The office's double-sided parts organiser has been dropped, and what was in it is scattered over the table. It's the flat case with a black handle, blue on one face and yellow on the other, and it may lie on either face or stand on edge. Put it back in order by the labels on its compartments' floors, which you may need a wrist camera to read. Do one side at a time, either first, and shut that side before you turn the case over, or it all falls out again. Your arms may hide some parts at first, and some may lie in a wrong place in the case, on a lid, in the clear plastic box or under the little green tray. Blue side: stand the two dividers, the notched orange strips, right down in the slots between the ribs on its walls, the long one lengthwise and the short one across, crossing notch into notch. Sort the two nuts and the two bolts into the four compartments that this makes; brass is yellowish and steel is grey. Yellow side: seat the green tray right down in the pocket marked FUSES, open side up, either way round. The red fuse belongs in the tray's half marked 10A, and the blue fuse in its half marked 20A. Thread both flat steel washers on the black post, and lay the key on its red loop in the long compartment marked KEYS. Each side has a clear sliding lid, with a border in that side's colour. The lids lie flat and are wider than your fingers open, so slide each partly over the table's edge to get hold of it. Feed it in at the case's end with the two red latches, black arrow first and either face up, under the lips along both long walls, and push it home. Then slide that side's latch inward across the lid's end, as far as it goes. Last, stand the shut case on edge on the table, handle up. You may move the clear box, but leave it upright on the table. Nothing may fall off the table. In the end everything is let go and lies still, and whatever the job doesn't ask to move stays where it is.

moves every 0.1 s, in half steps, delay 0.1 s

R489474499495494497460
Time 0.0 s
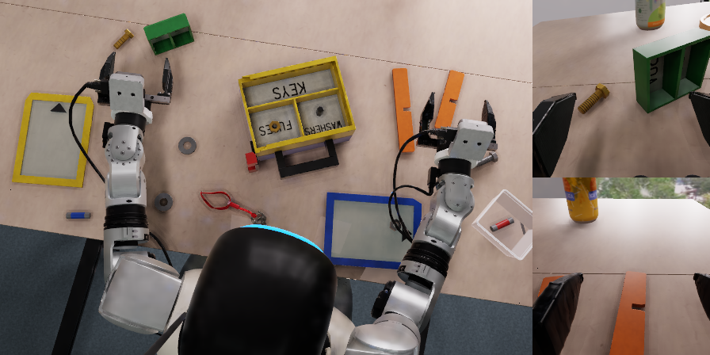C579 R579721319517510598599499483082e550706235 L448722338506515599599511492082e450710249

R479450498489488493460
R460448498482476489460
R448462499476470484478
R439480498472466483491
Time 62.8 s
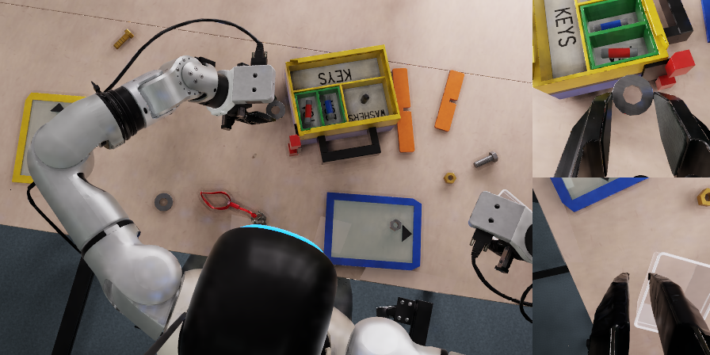C579 R582712261476596511546501589015e575653217 L505712312571570499496503400029e442665284

L578480516500478506490
L577482519499474504490
L578486522499468502490
L577488521497468503490
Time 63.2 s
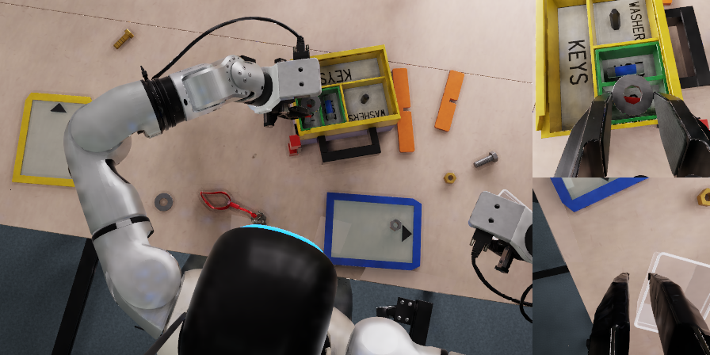C579 R582712261476596511546501589015e575653217 L519711314567574508507504400029e453665289

L572494518494468502490
L560494519496468501490e566516505
L551494516496472499490
L533488513497482497490
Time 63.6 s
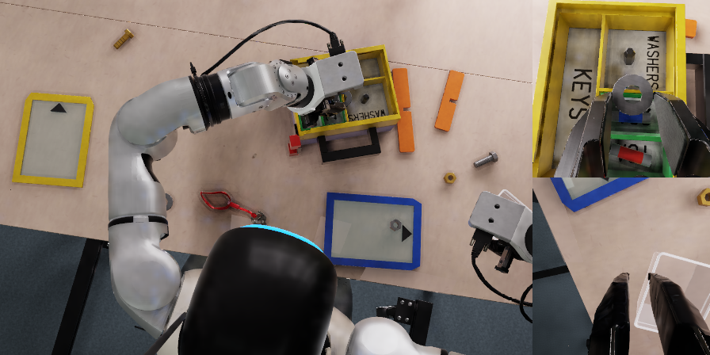C579 R582712261476596511546501589015e575653217 L531712317562577518525502403029e465667292

L524492510497486497490
L525490507499488496490
L532492503499490496490
L528490504499490498490
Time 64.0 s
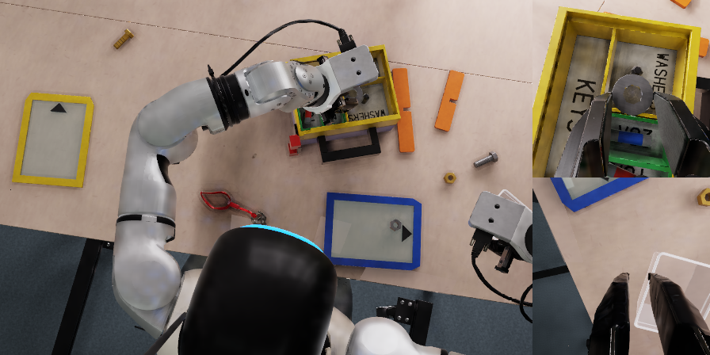C579 R582712261476596511546501589015e575653217 L535713318559577522534501406029e471669291

L525488505499492498490
L524488503499492496490
L524490503499492496490
L524488503501494496490
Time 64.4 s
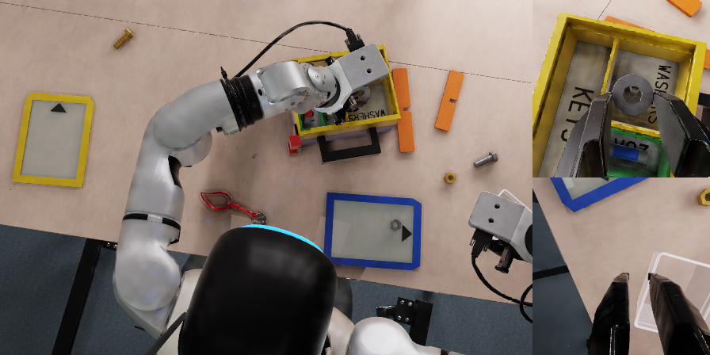C579 R582712261476596511546501589015e575653217 L538714319557578525540500408029e475669291

L517488501
L513486500
L512484498
L512484498
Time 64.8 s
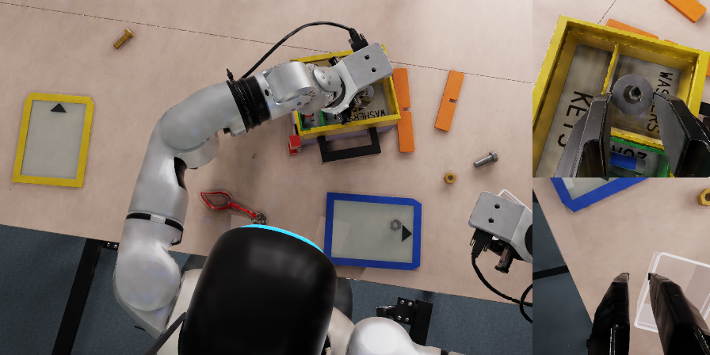C579 R582712261476596511546501589015e575653217 L539714320556578526542500409029e477669290

L511484497
L511484497
L510488497
L506492498
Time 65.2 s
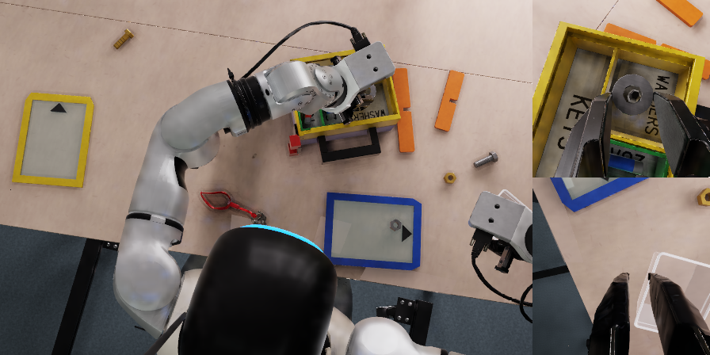C579 R582712261476596511546501589015e575653217 L540713320557577527542500409029e477669290

L504496499
hold
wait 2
L502510499
L501518498
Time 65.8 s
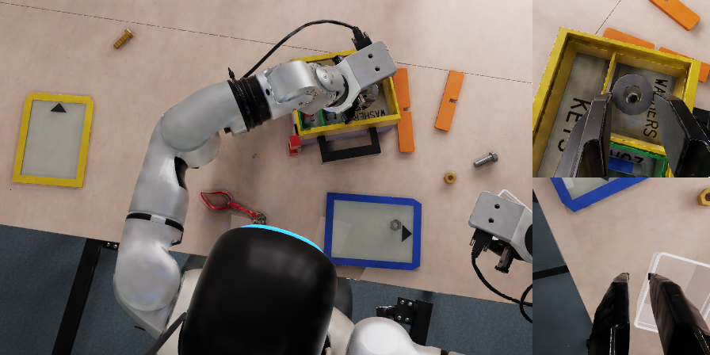C579 R582712261476596511546501589015e575653217 L540712319558577527542500409029e477669290

L500530500
L496534501
L495532504
L493522504
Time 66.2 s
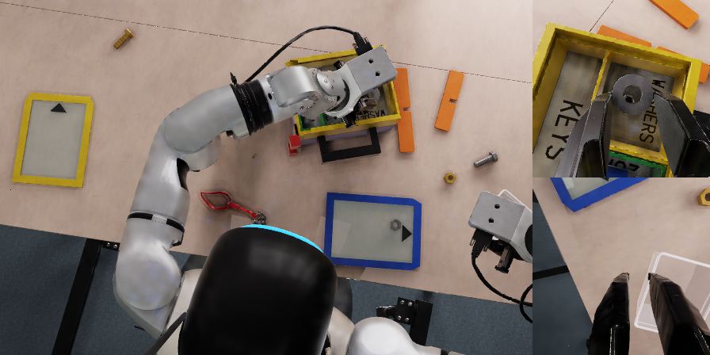C579 R582712261476596511546501589015e575653217 L541715319559576526542499409029e478671290

L492522502
L494522502
L494528502
L491534498498500507490
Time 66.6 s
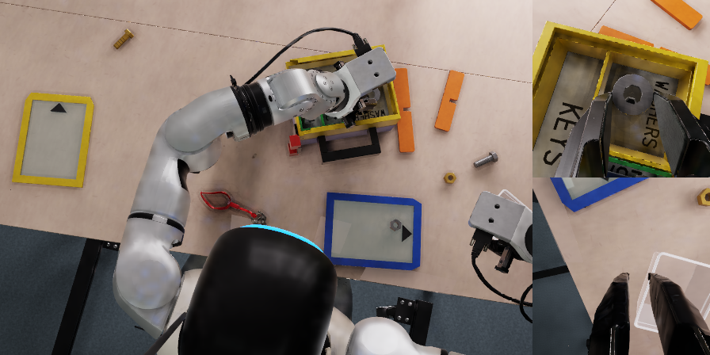C579 R582712261476596511546501589015e575653217 L542716319560575527542499409029e478672290

L487536498498500507490
L484536496497500509490
L483534493497500509490
L479536494495498512490
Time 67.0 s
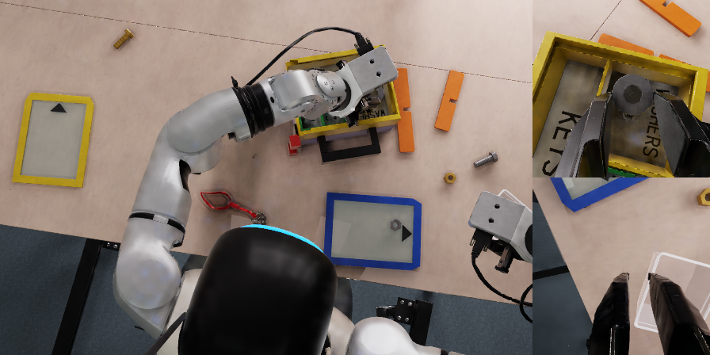C579 R582712261476596511546501589015e575653217 L543716320562573527541499409029e478672289

L483534491495500512490
L481536493495498512490
L481534491495500512490
L481534493497500511490
L481534491495500512490
L481534493495498512490
L481536493495498512490
L481534493497500509490
L481534493497500509490
L481534491495500512490
L479536492495498512490
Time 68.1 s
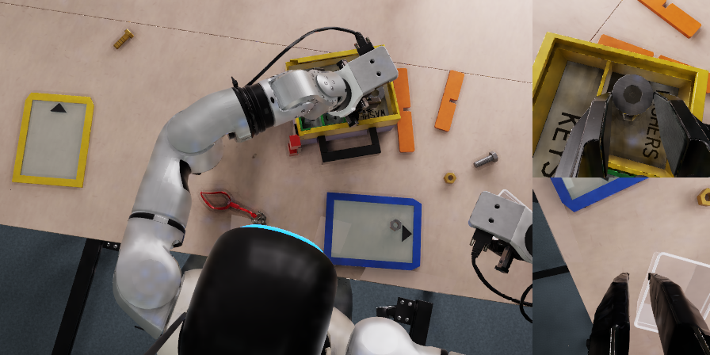C579 R582712261476596511546501589015e575653217 L544716320563573528541499409029e478672289

L500500500500500500490
L500500500
L498504499
L496506499
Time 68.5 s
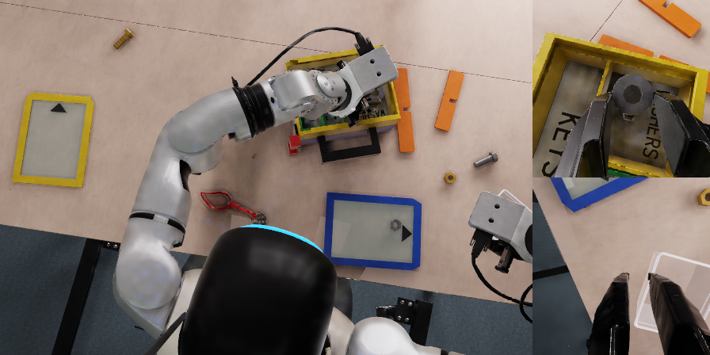C579 R582712261476596511546501589015e575653217 L544716320563573528541499409029e478672289

L491502498497500505490
L487498498497500509490
L477502499496498514490
L472506498494496516490
L477508499495496512490
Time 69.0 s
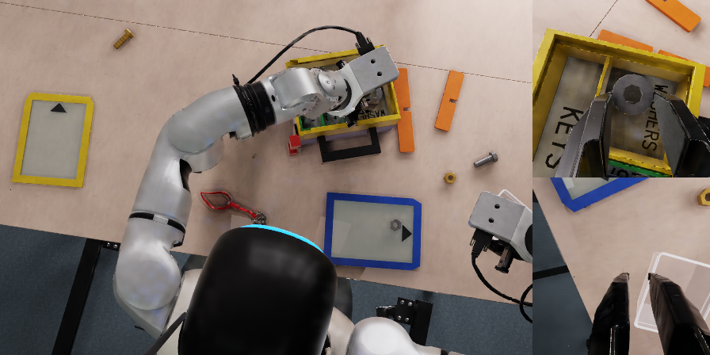C579 R582712261476596511546501589015e575653217 L542716319559576527541500409029e478671290

L487506500498498507490
L492504502
L494502502
L494506502
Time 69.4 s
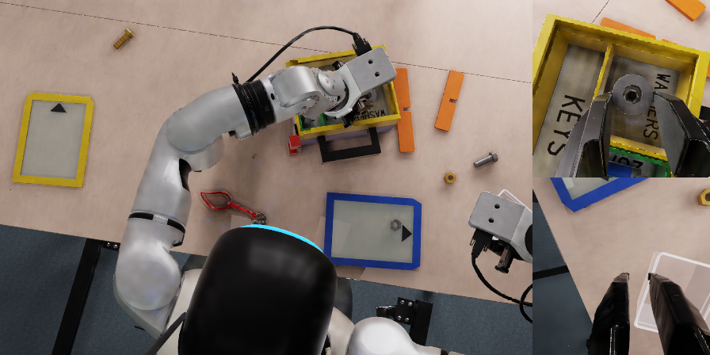C579 R582712261476596511546501589015e575653217 L540716319557578526542500409029e478671290

L494510502
L495514504
L494518502
L494520502
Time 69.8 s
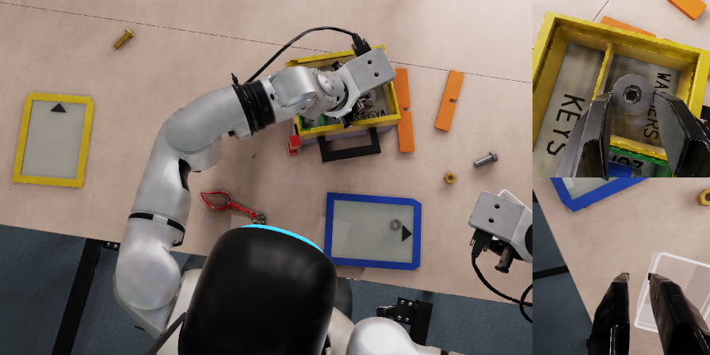C579 R582712261476596511546501589015e575653217 L540717319557578526542500409029e478671290

L496524501
L498524501
L498526501
L497522503
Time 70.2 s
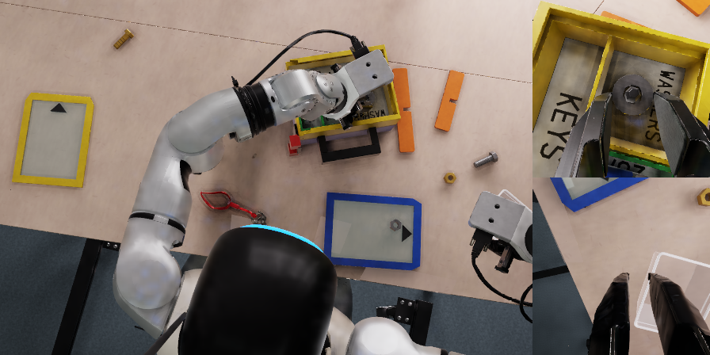C579 R582712261476596511546501589015e575653217 L540719319557578526543499409029e478672289

L497516503
L496510501
L494510500
L496508499
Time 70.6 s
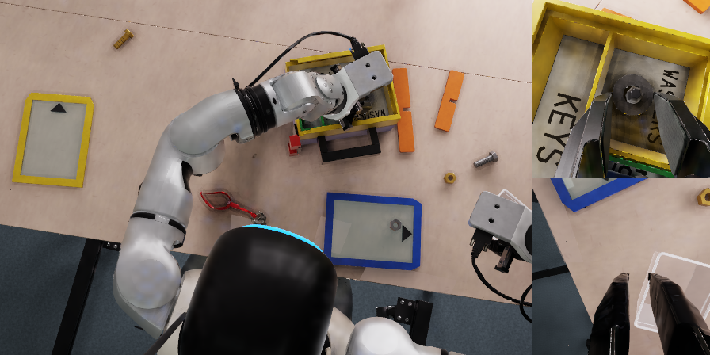C579 R582712261476596511546501589015e575653217 L540721319557578526543499410029e479673289

L496506501
L496504501
L496504501
L496504501
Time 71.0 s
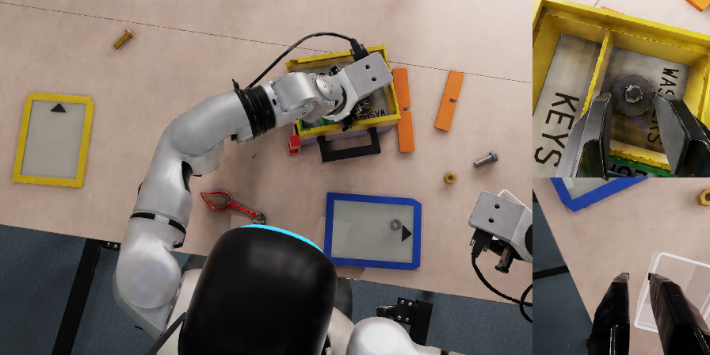C579 R582712261476596511546501589015e575653217 L540721319557578526542499409029e479673289

L496504501
L496502501
L496502501
L498502501
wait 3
L499502498498500501514
L499502498498500501506
hold
hold
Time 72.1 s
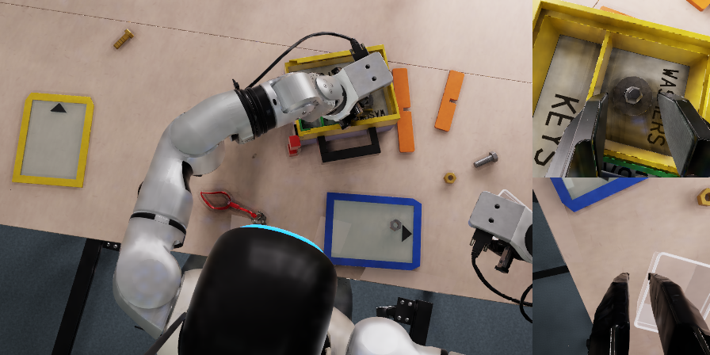C579 R582712261476596511546501589015e575653217 L540721319557578526542500409035e479673289

hold
hold
L499474496
L500446494
L486430488501506496500
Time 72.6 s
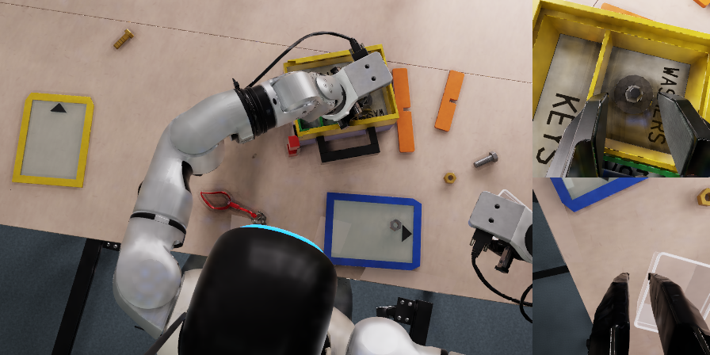C579 R582712261476596511546501589015e575653217 L539721319554580526542501409035e478672289

L483424478500514487500
L464448469501522483500
L458468458501528481500
L451480456500532479500
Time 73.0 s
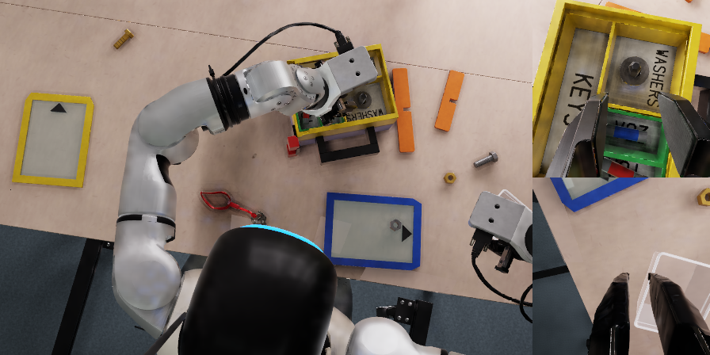C579 R582712261476596511546501589015e575653217 L531713317557579522537500407035e468669291

L455480455502534479500
L455480461504532480500
L451484463505532482500
L449486461506530486500
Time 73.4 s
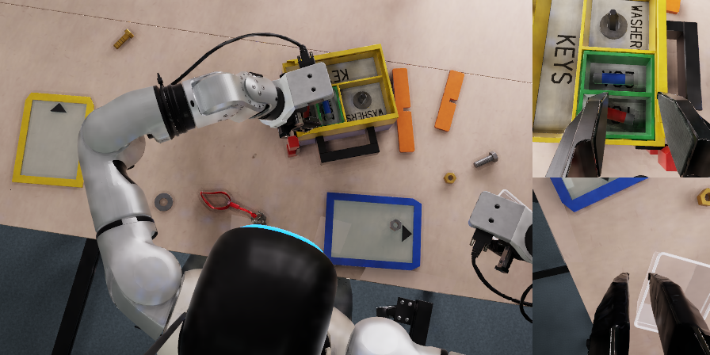C579 R582712261476596511546501589015e575653217 L519713310565575510521495402035e452669289

L447488464507530488500
L449490461507530489500
L447492464506530492500
L443494465506530494500
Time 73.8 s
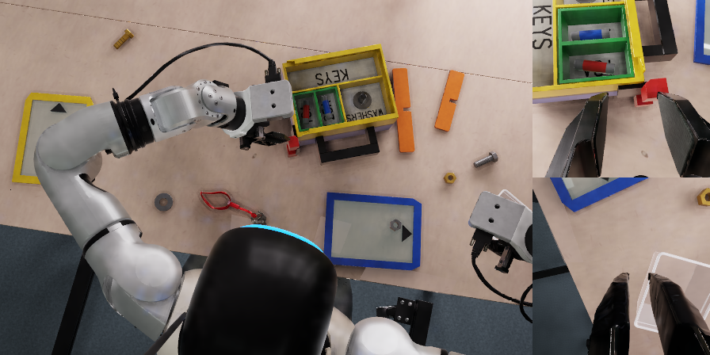C579 R582712261476596511546501589015e575653217 L507714304569573501506495400035e440667283

L443496465507528496500
L441498465508528498500
L441498465506528498500
L440500466506528498500
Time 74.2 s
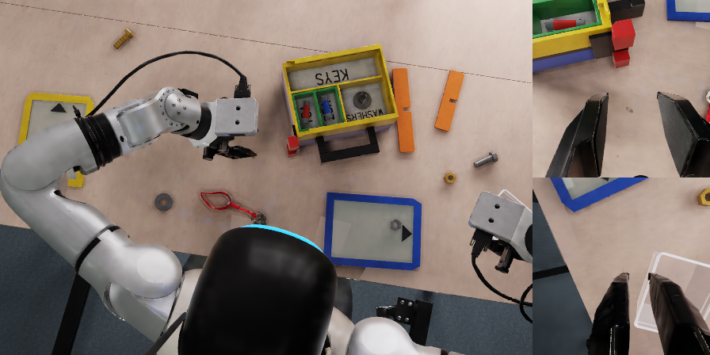C579 R582712261476596511546501589015e575653217 L495715298568573493493497400035e432664276

L438500467506528500500
L438502467506528500500
L438502467504528501500
L436504467504528499500
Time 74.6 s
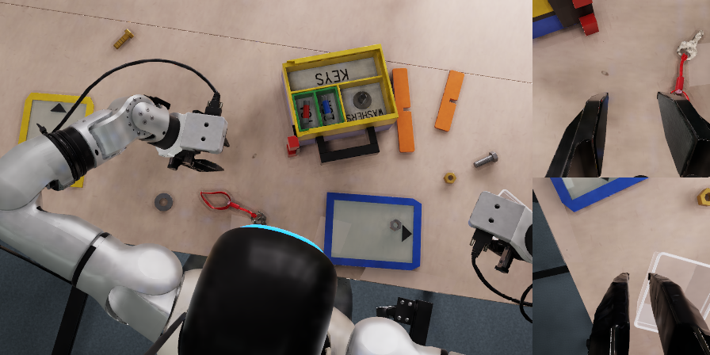C579 R582712261476596511546501589015e575653217 L483716293564575484478498402035e427660270

L432504468504526499500
L430506469504526499500
L430506469502526499500
L456502480502518499500
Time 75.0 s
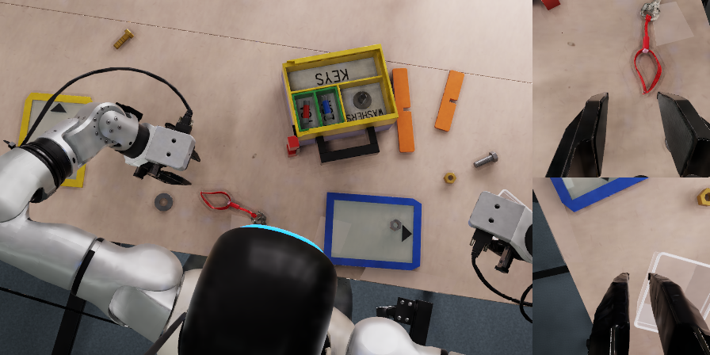C579 R582712261476596511546501589015e575653217 L471718287561576476465499406035e425658265

L459502481502516499500
L457502482502514499500
L452504479500514500500
L469500486500510500500
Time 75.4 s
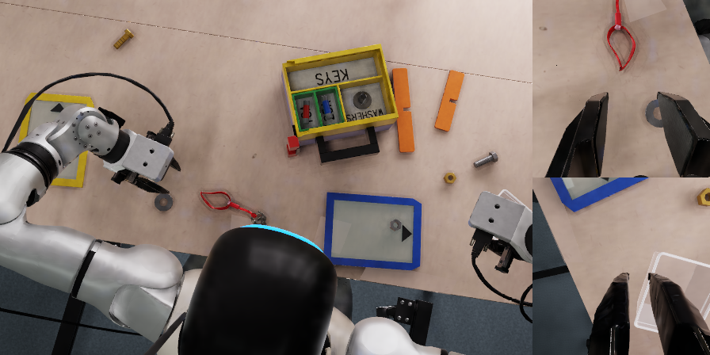C579 R582712261476596511546501589015e575653217 L463719284558576471457499410035e425657264

L473500487500510500500
L473500487500508500500
L473502487500508500500
L478500488500506500500
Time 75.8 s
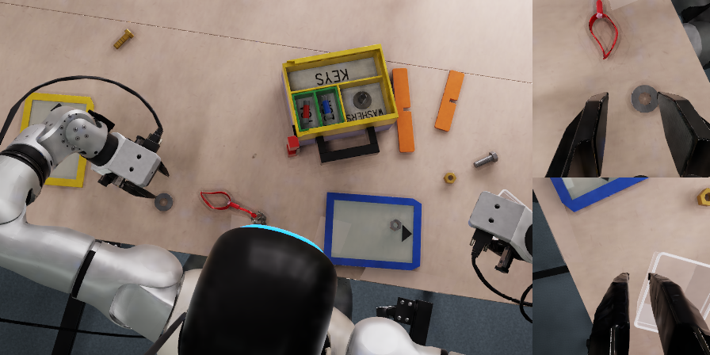C579 R582712261476596511546501589015e575653217 L459720283556577468452499412035e424657263

L480500489500506500500
L480500489
L478500490500506500500
L480500489
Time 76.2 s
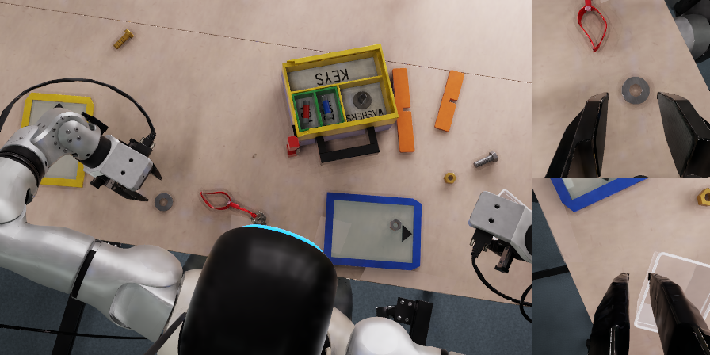C579 R582712261476596511546501589015e575653217 L456720281555577467449499414035e424657263

L485498492
L492498494
L496498495
L496498495
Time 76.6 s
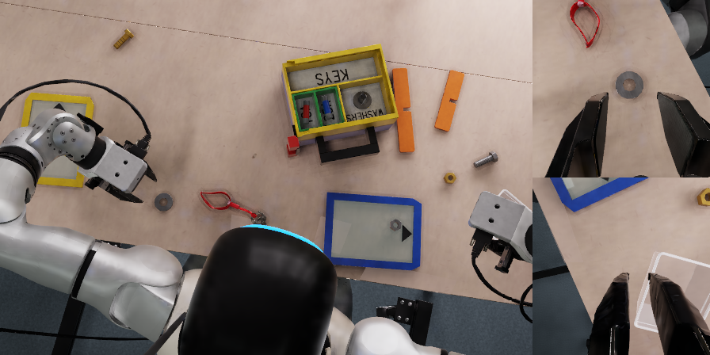C579 R582712261476596511546501589015e575653217 L454720281554577466448499415035e424657263

L496498495
L496498495
L497498497
hold
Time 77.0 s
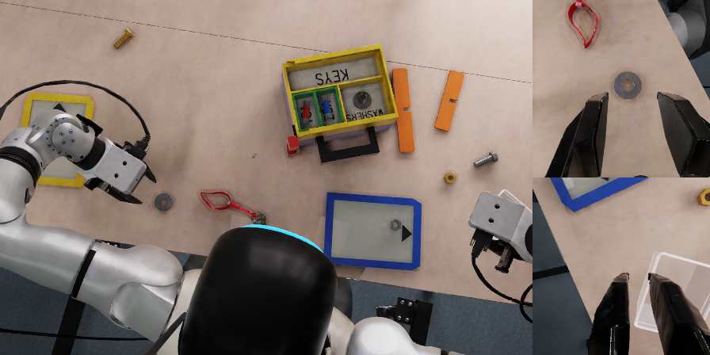C579 R582712261476596511546501589015e575653217 L454720280554577466448499415035e424657263

hold
hold
hold
L508518498500500500511
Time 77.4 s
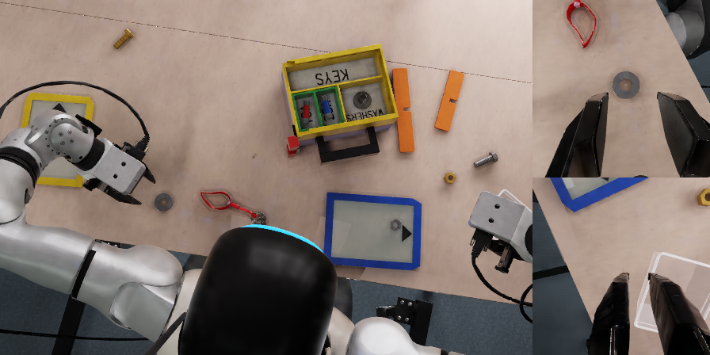C579 R582712261476596511546501589015e575653217 L454720280554577466448499415035e424657263

L511534497500502500511
L511534497500502500507
L507532496
L508530498
